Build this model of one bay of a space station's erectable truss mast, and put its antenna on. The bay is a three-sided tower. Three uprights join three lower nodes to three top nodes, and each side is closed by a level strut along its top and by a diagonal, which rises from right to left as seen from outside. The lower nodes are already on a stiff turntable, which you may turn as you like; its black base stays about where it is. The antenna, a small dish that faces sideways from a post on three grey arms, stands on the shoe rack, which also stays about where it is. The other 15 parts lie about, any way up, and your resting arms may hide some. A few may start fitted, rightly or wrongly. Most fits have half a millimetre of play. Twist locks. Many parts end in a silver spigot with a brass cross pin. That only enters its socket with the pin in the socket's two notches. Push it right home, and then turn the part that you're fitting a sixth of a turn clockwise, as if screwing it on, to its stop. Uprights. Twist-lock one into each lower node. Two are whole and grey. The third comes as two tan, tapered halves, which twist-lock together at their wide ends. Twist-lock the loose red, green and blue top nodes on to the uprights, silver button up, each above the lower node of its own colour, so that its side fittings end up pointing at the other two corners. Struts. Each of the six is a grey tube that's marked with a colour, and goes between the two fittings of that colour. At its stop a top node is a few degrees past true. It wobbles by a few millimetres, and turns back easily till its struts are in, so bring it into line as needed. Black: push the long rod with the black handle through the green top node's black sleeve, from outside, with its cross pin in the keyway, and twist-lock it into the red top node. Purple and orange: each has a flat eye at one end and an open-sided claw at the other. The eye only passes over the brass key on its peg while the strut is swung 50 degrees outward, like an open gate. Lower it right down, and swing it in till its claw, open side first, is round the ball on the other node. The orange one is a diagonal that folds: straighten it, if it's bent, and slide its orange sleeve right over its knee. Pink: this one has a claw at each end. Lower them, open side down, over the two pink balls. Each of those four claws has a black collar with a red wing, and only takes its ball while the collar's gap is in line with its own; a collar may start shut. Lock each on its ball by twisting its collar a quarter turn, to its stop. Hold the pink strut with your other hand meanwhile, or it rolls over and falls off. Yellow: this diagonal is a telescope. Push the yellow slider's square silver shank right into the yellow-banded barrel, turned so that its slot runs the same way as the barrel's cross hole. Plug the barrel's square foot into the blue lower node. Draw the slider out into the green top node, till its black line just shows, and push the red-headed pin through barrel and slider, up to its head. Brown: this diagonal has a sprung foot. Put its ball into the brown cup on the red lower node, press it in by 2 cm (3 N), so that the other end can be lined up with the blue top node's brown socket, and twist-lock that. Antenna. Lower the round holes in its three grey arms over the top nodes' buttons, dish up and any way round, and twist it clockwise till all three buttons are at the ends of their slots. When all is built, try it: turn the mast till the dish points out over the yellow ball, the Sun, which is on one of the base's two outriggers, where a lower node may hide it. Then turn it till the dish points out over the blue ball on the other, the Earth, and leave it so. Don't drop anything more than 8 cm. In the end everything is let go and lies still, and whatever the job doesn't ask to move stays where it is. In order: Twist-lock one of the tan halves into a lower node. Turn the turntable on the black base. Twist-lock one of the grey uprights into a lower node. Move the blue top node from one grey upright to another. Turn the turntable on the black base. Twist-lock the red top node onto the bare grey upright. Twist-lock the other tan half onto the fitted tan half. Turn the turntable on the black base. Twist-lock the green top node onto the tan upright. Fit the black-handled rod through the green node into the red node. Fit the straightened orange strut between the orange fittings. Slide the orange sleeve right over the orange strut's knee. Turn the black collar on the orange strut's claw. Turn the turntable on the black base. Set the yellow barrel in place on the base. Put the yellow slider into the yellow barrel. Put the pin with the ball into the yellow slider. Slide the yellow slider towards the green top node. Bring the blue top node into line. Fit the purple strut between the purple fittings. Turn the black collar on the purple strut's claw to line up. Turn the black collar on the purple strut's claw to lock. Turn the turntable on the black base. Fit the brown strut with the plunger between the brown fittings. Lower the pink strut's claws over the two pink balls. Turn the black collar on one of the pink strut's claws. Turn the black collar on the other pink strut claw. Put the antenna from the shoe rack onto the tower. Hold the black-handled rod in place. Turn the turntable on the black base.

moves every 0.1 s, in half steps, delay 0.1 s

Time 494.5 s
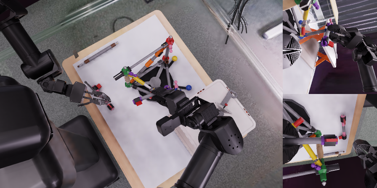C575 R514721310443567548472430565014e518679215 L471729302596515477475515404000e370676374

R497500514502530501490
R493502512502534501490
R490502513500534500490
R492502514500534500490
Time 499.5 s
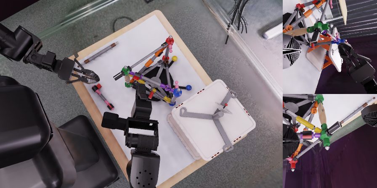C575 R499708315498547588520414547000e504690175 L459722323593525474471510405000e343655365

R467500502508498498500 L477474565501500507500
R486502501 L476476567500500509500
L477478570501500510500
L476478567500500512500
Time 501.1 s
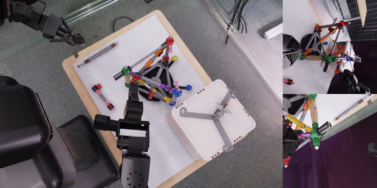C575 R494708316498542591518411542000e502692174 L445711356585543471467501405000e328636348

L495496513
L498496512501500503500
L500498509
L500498504
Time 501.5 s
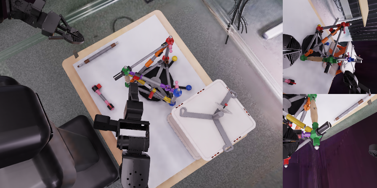C575 R494708316498542591518411542000e502692175 L445710358584545471467500406000e328636348

hold
hold
R504506521
R508512539
R508518539
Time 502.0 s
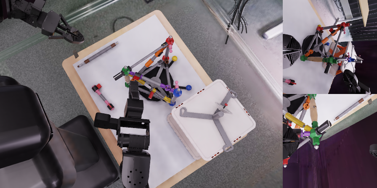C575 R494709318498542591518411542000e502694177 L445710359584545471467500406000e328636348

R507520529499502502500
R502522513
R500522500
R500522496
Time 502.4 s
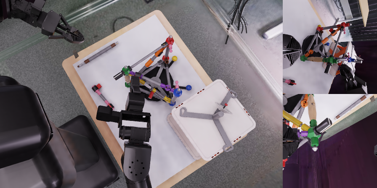C575 R495712323498542591519411542000e503697182 L445710359584545471467500406000e328636348

R499528493
R501534494
R505536496
R504528497
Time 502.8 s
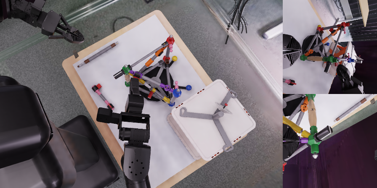C575 R494716323498542591519411542000e502698181 L445710359584545471467500406000e328636348

R501522498
R501516498
R502514501
R502514501
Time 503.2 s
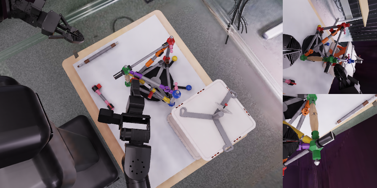C575 R495720323498542591519411542000e501698181 L445710359584545471467500406000e328636348

R499514502
R501512503
R502512505
R503508504
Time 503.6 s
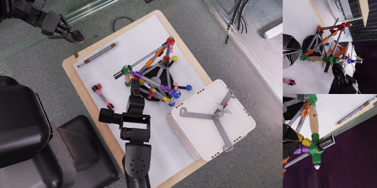C575 R495722323498542591519411542000e501699181 L445710359584545471467500406000e328636348

hold
hold
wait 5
R498496495
R497490489
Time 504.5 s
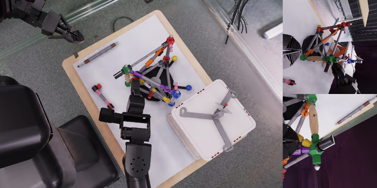C575 R495722324498542591519411542000e501699181 L445710359584545471467500406000e328636348

R497482477
R498476471
R499478472
R500482479
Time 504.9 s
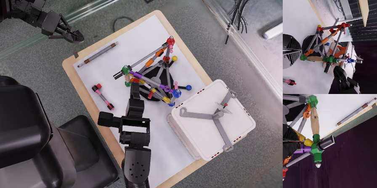C575 R494720319498543590519412543000e501696178 L445710359584545471467500406000e328636348

R501486487
R500488488
R500488488
R500488488
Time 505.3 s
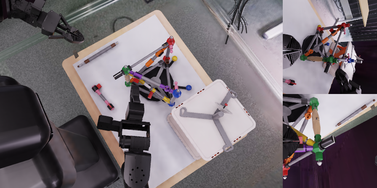C575 R495719316498543590519412543000e501694174 L445710359584545471467500406000e328636348

R501488489
R499490493
R497492496
R498494499
